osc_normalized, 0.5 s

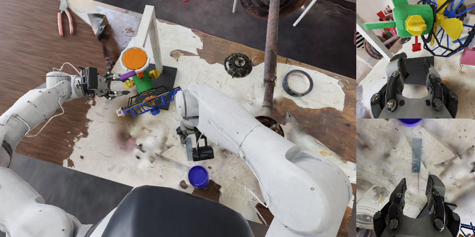R 351 -3 82, -23 -5 -97, -41 91 5, 44. L 465 270 150, 30 -95 -4, -91 -27 -32, 35. Camera 203 4 833, 27 7 -96, 26 -97 0

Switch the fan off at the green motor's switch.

[0.000, 0.000, 0.000, 0.000, 0.000, 0.000, 0.27, 0.077, -0.230, -0.060, -0.011, -0.001, 0.006, 0.43]
